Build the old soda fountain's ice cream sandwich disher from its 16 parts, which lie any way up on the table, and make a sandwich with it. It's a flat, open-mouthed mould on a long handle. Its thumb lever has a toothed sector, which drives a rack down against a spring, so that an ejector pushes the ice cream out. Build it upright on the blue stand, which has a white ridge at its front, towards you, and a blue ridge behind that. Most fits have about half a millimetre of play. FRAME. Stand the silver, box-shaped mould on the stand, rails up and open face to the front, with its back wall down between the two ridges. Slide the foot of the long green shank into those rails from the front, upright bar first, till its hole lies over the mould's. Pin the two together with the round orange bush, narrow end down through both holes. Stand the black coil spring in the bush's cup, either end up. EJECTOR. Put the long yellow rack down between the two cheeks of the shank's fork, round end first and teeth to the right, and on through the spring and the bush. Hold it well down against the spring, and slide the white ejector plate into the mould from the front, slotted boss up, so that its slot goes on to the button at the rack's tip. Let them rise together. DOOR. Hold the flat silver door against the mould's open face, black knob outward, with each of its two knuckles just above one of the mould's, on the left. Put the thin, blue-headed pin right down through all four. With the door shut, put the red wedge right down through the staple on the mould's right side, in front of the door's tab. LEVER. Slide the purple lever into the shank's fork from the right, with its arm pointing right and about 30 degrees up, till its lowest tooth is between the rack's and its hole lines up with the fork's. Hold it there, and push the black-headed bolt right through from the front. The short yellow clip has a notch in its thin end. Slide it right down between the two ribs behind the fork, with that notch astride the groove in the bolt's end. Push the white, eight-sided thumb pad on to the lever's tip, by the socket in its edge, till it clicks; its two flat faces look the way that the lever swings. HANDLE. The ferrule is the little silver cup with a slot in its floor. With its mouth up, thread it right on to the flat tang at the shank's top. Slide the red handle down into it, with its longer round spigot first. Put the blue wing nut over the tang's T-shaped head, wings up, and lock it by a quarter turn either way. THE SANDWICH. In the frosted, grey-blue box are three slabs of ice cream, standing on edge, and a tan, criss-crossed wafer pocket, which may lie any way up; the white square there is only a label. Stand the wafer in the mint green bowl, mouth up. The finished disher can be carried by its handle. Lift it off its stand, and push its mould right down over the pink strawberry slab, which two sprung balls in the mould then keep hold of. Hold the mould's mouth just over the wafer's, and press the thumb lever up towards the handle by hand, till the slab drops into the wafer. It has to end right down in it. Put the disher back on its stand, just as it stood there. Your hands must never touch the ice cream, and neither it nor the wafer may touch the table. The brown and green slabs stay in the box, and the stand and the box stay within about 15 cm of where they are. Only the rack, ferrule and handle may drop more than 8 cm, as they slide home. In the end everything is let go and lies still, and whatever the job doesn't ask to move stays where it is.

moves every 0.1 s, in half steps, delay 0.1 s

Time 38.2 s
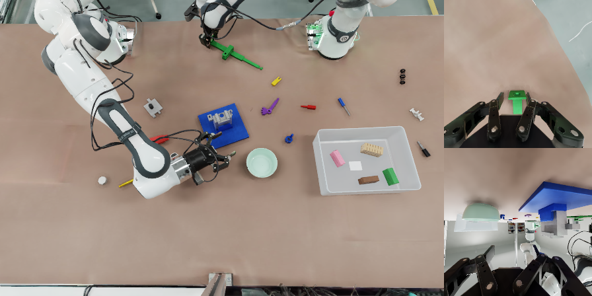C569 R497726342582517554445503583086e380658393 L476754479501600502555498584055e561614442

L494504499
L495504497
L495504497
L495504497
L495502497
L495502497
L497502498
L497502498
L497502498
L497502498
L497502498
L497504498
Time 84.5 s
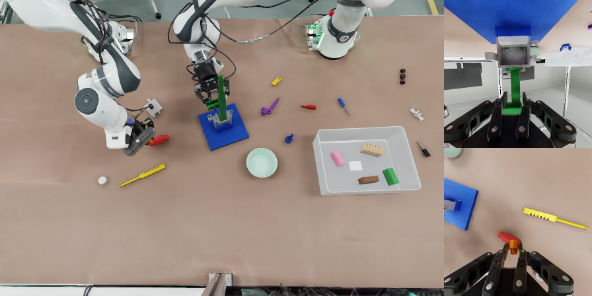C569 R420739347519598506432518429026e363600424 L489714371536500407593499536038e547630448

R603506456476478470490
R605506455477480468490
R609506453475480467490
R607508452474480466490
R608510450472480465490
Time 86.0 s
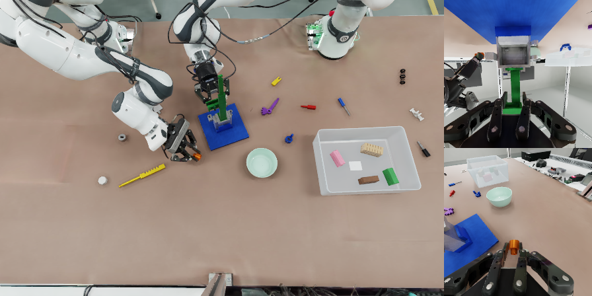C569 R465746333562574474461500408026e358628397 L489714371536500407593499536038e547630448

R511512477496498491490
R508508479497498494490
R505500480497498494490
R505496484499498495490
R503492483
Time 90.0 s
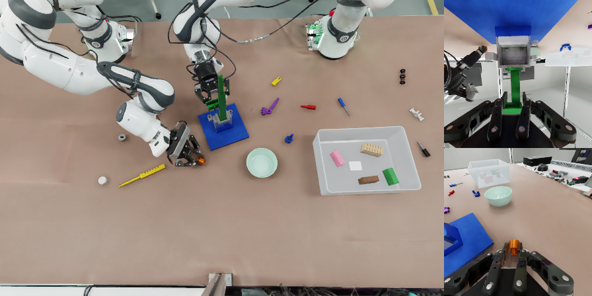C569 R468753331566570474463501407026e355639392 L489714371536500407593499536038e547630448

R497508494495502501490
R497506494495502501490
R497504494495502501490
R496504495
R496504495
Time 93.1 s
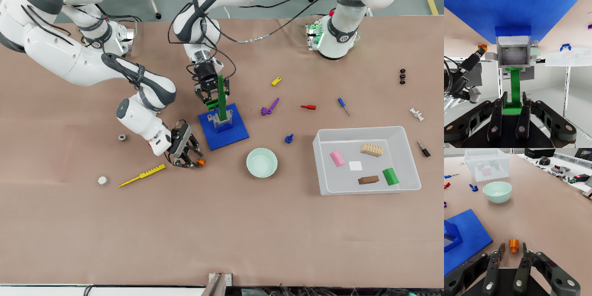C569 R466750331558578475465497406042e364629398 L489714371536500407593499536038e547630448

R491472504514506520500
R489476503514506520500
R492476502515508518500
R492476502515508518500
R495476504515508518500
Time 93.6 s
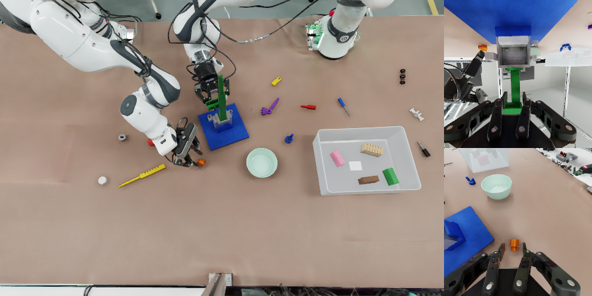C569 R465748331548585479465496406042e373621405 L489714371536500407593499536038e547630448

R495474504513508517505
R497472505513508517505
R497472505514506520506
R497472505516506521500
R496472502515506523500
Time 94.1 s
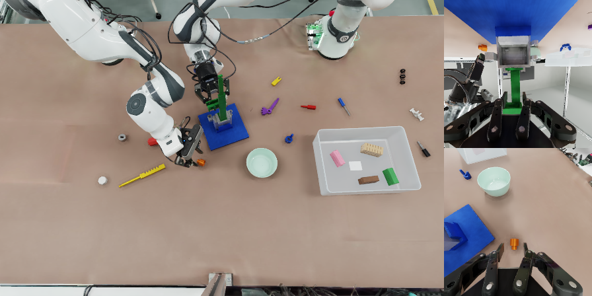C569 R465745331537591484465498406048e381617411 L489714371536500407593499536038e547630448

R496472502514506524500
R495472501514506524500
R495474501513506526500
R495474501514506524500
R495474501514506524500
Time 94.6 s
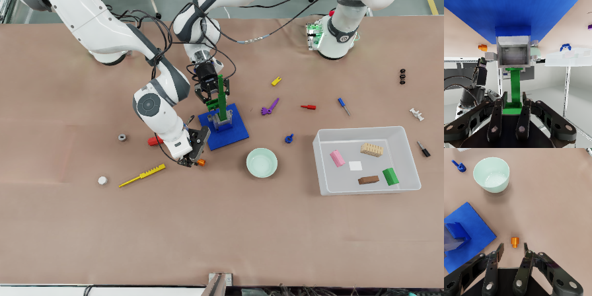C569 R465742331523597490465499406048e387616415 L489714371536500407593499536038e547630448

R495476501512506523500
R496478500510506522500
R498482499511506520500
R501486498509504519500
R502490497509504519500
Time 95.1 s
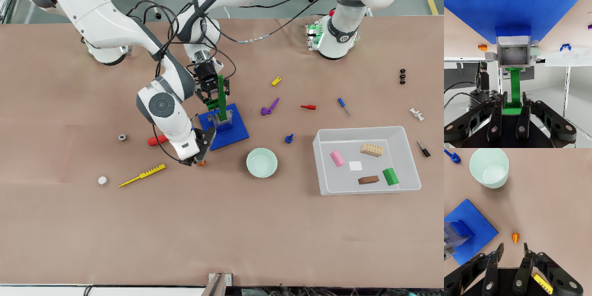C569 R465737331511599495465500406048e390617416 L489714371536500407593499536038e547630448

R502494497509506517500
R502496497508506514500
R502496497506506513500
R500496496506504510500
R499494497504504509500
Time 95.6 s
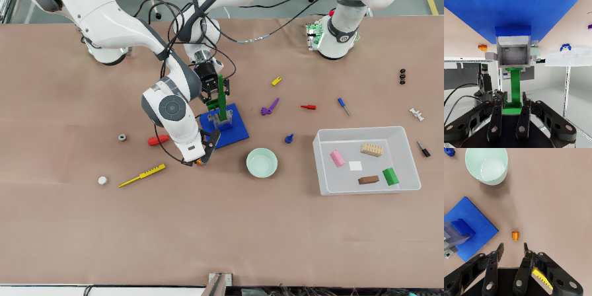C569 R465737331504600499465500407048e392619416 L489714371536500407593499536038e547630448

R500496500505504508500
R500496500503506506500
R499496502503506506500
R499496502503506506500
R499496502503504506500
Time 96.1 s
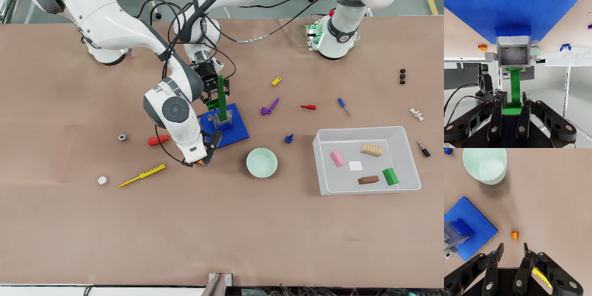C569 R465736331502600499464500407048e393620415 L489714371536500407593499536038e547630448

R499496502502504504500
R499498502502504504500
R499498502502504504500
R501498503502504504500
R501498503502504504500
R501498503502504504500
R499498502502504504500
R499496502502504504500
hold
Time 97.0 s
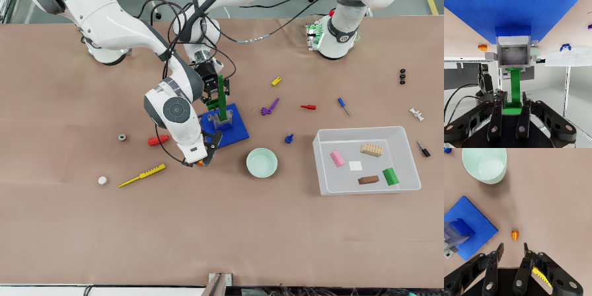C569 R465736331502600499464500407048e393620415 L489714371536500407593499536038e547630448

hold
hold
hold
hold
hold
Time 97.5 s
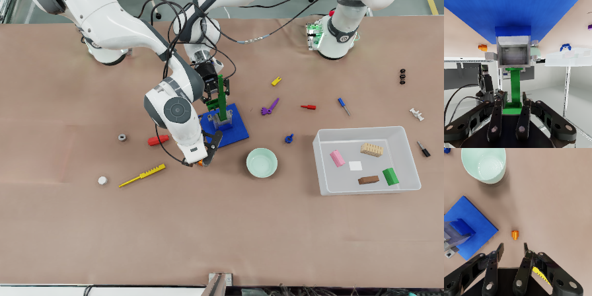C569 R465736331501600500463500407048e393621415 L489714371536500407593499536038e547630448

hold
hold
hold
hold
R503508499500502500509
R505516499500502500509
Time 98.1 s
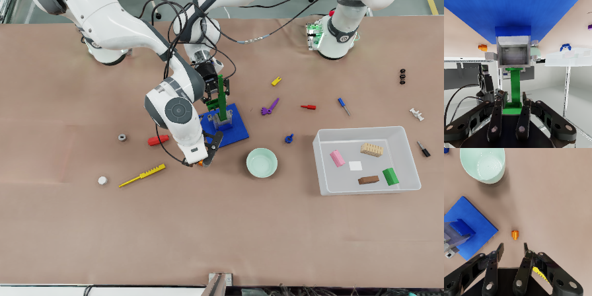C569 R465736331500600500463500407049e394622415 L489714371536500407593499536038e547630448

R515534495500502500508
R519548491
R526558487
R528564484498502499500
R525558485
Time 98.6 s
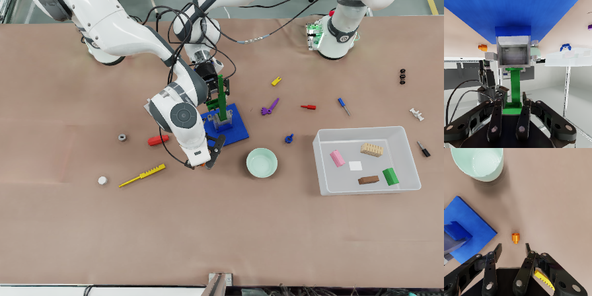C569 R467744331499600502462501408057e396626413 L489714371536500407593499536038e547630448

R522550483
R516538484496502495500
R513528487496502495500
R509516489
R508510491
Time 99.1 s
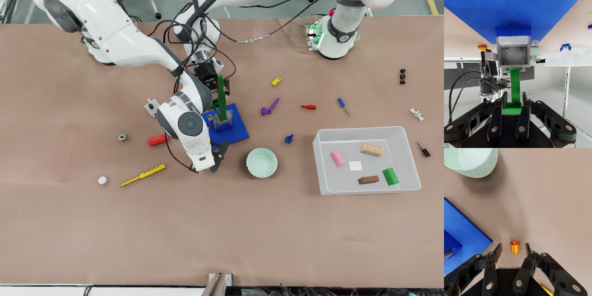C569 R469752330499600502461501408057e399632411 L489714371536500407593499536038e547630448

R508504491
R507502492
R507500492
R507500492
R507502492
R506502494
R506502494
R506502494
R506502494
R506502494
R506502494
R505502496
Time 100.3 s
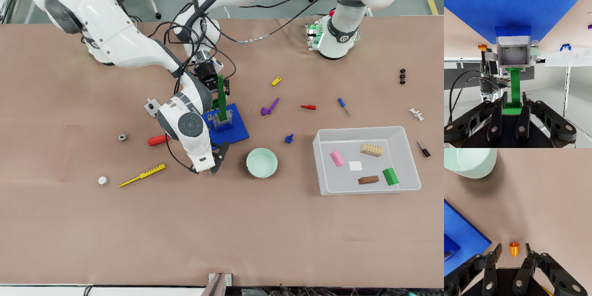C569 R469752329499600501461501408057e399633411 L489714371536500407593499536038e547630448

hold
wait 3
R499502502
R498504503
R498506503
R498506503
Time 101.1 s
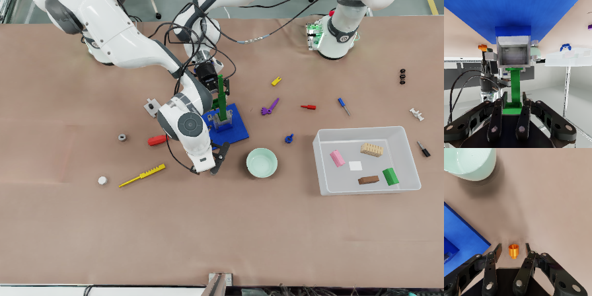C569 R470752328500600500460500408057e399633410 L489714371536500407593499536038e547630448

R498506503
R498506503
R498504503500500500460
R498502503500500500460
R498500503500500500460
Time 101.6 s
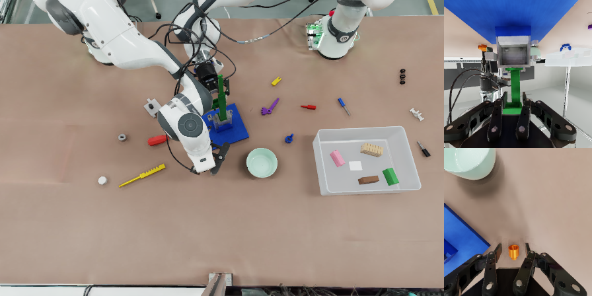C569 R470753329500600500460500408040e399634410 L489714371536500407593499536038e547630448

R498500503500500500460
R498500503500500500474
R498500503500500500474
R498500503500500500474
hold
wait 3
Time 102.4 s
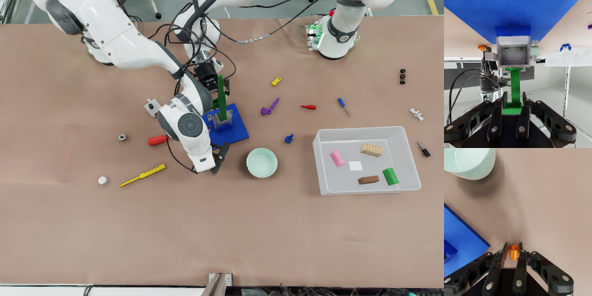C569 R470753329501600500460500408026e399634410 L489714371536500407593499536038e547630448

hold
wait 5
R499494502 L499502509502498501500
R499490502 L500506516502496501500
R498464503 L501512533504488505500
R498440503501500503490 L503518550508482507500
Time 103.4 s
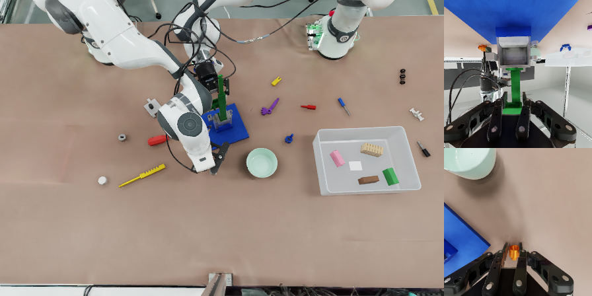C569 R470753329501600500460500408026e399632411 L489715371535501406594500535038e547630448

R495392509501504505490 L511526572513472510500
R490352513501508510490 L515534585514464511500
R484320523499510513490 L526540599517456515500
R478304529497512517490 L533546610519452516500
R474304536496514519490 L548552619519444518500
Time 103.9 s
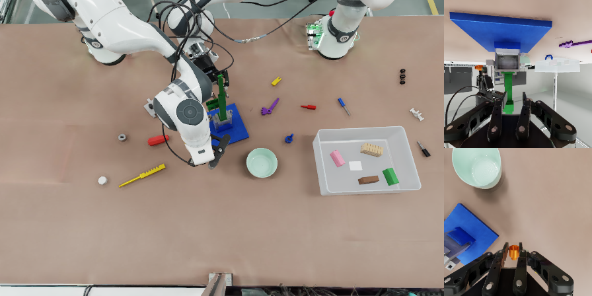C569 R469730331495600500456498410026e396622417 L492719385551512415586502551038e546632449

R469310540495516520490 L560554626521440519500
R465318544494518522490 L577552626521434519500
R461322547491520523490 L588548626522432522500
R455330553488522525490 L600544617522428522500
R452332558483524525490 L610538609521426524500
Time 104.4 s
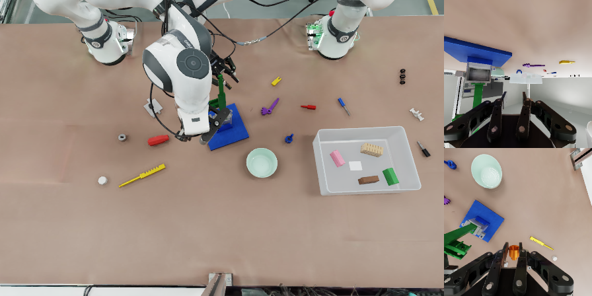C569 R461696340480598496446486417026e392608428 L506728406575530441561505579038e546634448

R445348570478526526490 L621526599521422524500
R439364580474528529490 L631516593520420526500
R428398590467528529490 L641508588517418526500
R422424598463528527490 L649502583516416528500
R423460596461526523490 L650494572512410528500
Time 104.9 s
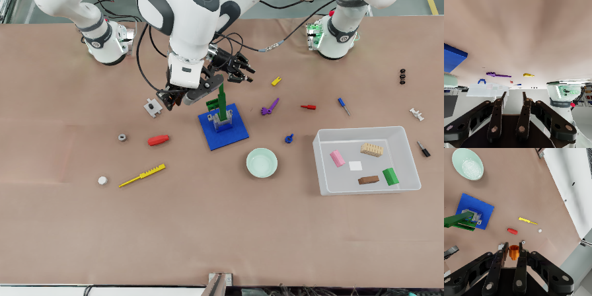C569 R451672354461590483436460434026e386598441 L527735420587547488513501599038e555626437

R425486593460524521490 L648488564510408527500
R432508581462520517490 L635480551508406526500
R441522572464516514490 L620476540507406523500
R453532560464512509490 L598472523504404521500
R464540553465510505490 L580470510505402519500
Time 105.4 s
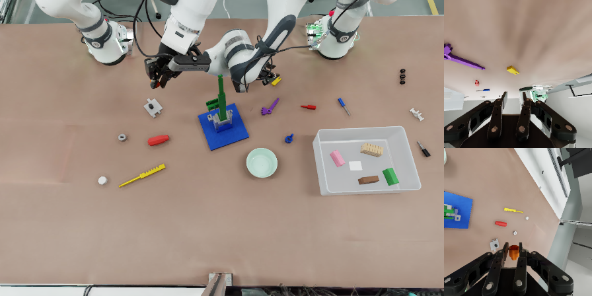C569 R438674369446578469434438458026e379591453 L551735425571558540457492590038e577610428

R471554553460508502490 L553466489503396518500
R475566555454508499490 L533464471506390517500
R483588557446506496490 L504460449506386517500
R486602559440506495490 L481458433507384516500
R500614556436504490490 L458460426508392514500
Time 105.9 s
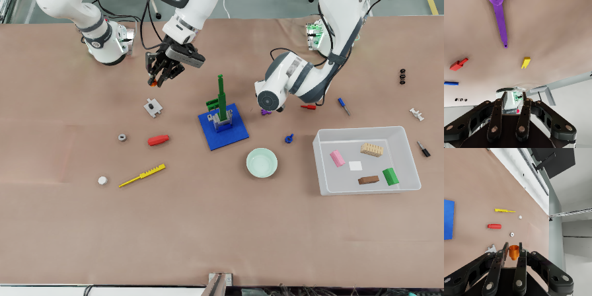C569 R432690380441564450433427486026e378590458 L559729416524560576411483542038e595602426

R514622548434502487490 L441460423508400510500
R540626535432498481490 L428464432509416508500
R559630523433496477490 L422466436508430507500
R586624511431492471490 L422470443508442507500
R604616501431492467490 L425472446509448505500
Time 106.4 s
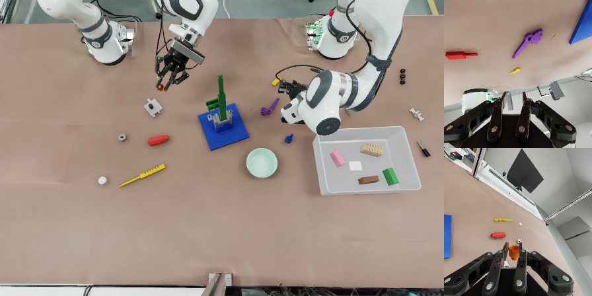C569 R435713388450542424423438517026e390596457 L552725404480556581403478491038e604601423

R623590489435490464490 L427476450509452505500
R639570480438488463490 L428478448509454505500
R643542470444488465490 L430480449508454507500
R640522464450488466490 L430482449508456507500
R628502459457490470490 L427482450509456505500
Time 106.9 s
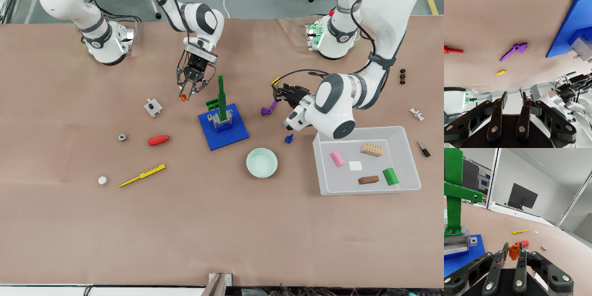C569 R456726387467520408409469526026e411612456 L543722397459553575409477466038e605601423

R618490461463490472490 L426484452510456506500
R606480462470492476490 L424486455510456506500
R597476465474492478490 L424488460510458506500
R587472467478494482490 L426490464510460506500
R581472469480494483490 L425490470510460506500
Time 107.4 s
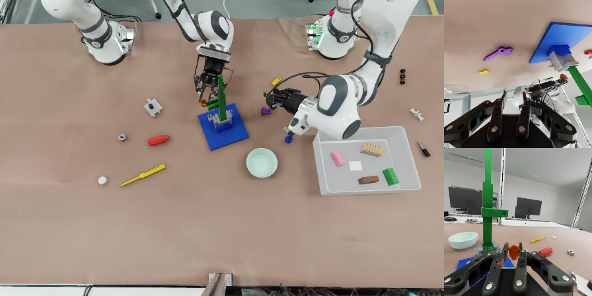C569 R474724381478508403403489521026e420621457 L532720389442549565420478445038e605601422

R574474469481494484490 L431490476510464506500
R569476469482494487490 L438492480509468505500
R558484469484498491490 L446492485507474504500
R547492467488500493490 L453492486507478504500
R535500472490502497490 L457492486504480505500
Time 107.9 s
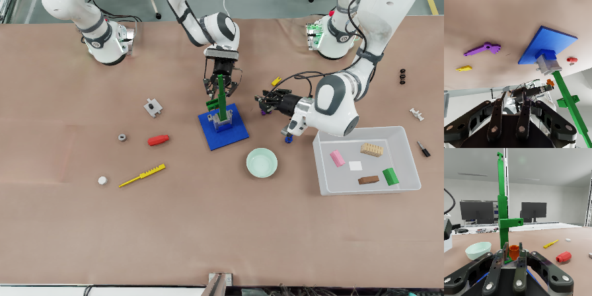C569 R484720376484502401401500516026e422624457 L524719386432545558429479432038e605602422

R526504476494502499490 L459492487504480505500
R518504481496504500490 L462492489504482505500
R516504484 L467492492505486503500
R514502485 L472492493503488502500
R513502487 L477494491503490502500
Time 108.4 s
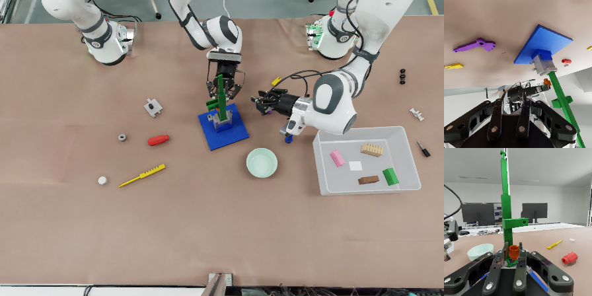C569 R486720374484501401401501516026e423627456 L521719386428544555433480429038e605602422

R512502488 L477494491501490503500
R512502488 L479494492501490503500
R512502488 L479494492501490503500
R510500487 L478492494502492504500
R508502491 L478492494502492504500
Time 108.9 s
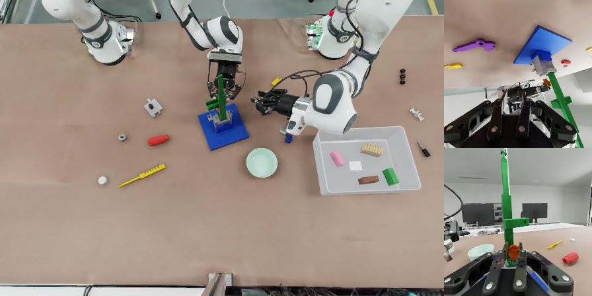C569 R487720374484501401401502516026e423627456 L521719385428544554433480428038e605602423

R504500493 L478492494502492504500
R502500497 L478492494502492504500
R501496498 L478492494502492504500
R499496497 L478492494502492504500
R499496497 L481494496502494501500
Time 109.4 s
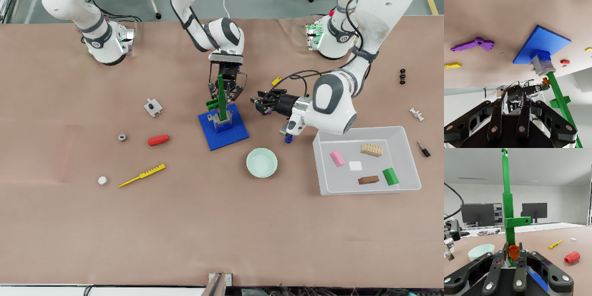C569 R488721373484500401401502516026e424629456 L519718385427543553435480427038e604602423

R499496497 L488498497
R499496497 L494500499
R499496497
hold
hold
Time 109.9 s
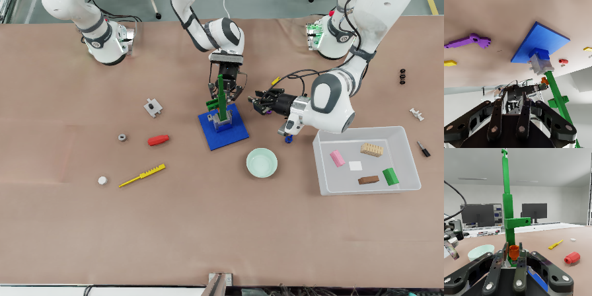C569 R488720373483499401401502517026e424629456 L518718385426542553436480426038e604602423

hold
hold
hold
hold
hold
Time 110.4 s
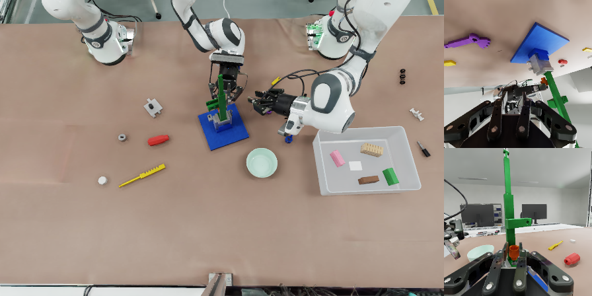C569 R488720373483499401401501517026e424629456 L518718385426542552436480426038e604602423

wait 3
R497504501
R498506499
R499508497500500500490
R499510497
R500510496
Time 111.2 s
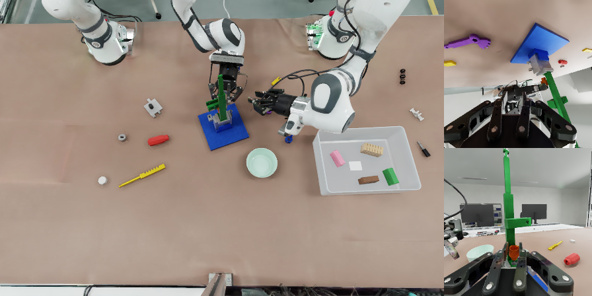C569 R488721372483499402402500517026e425630456 L518718385426543552436480426038e604602423

R501510494497500501490
R503510495
R503508495
R503506495
R503504495
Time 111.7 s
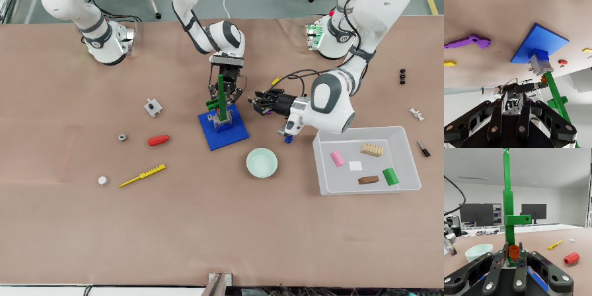C569 R487723372482499402402500518026e425631455 L518718385426543552436480426038e604602423

R503500495
R505500496
R504498498
R504498498
R504498498
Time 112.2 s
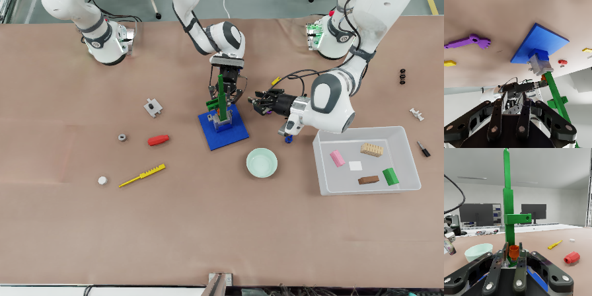C569 R488723371482498402402500518026e426632455 L518718384426543552436480426038e604601423

R504498498
R504498498
hold
hold
hold
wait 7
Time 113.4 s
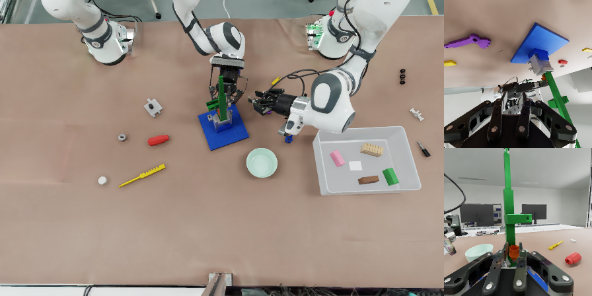C569 R488723371482498402402500518026e426632455 L518718385426543552436480426038e604601423

hold
hold
hold
R499500502
hold
R499502502
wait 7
R497502501
hold
hold
R497502501
hold
hold
hold
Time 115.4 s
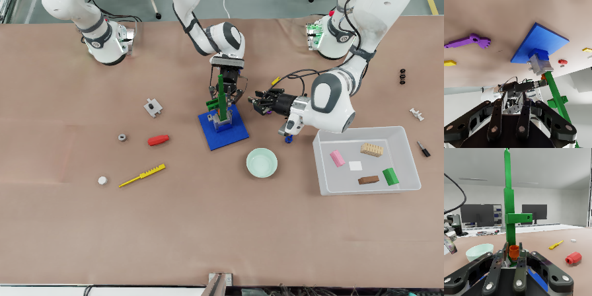C569 R488723371483498402401500517026e426632455 L518718385426543552436480426038e604601423

hold
hold
R498502499
hold
R498504499
R498506499
R500504500
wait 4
R500502500
R500504500
R500506500
R500510500
R503512499502500501490
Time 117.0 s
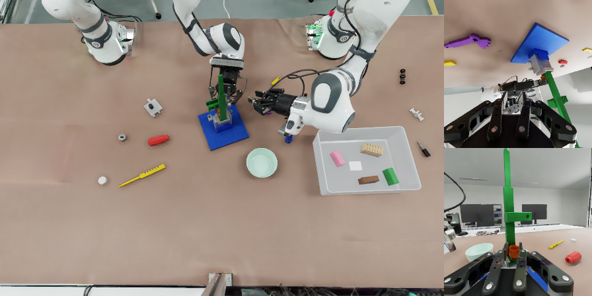C569 R488724371483498402401500517026e426633455 L518718385426543552436480426038e604601423

R503512499
R503512499
R501512498
R501512498
R501510498
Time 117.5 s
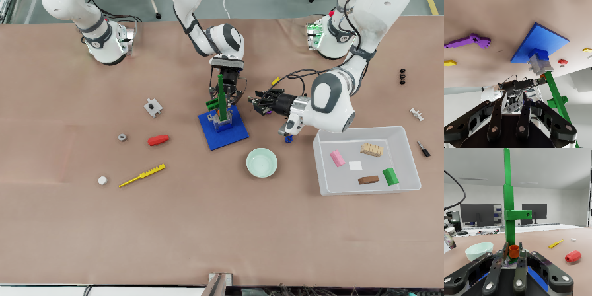C569 R488725371483498401401500517026e426634455 L518718385426543552436480426038e604601423

R501508498
R501508498
R501506498
R501506498
R501506498
R501506498
R501506498
R501504498
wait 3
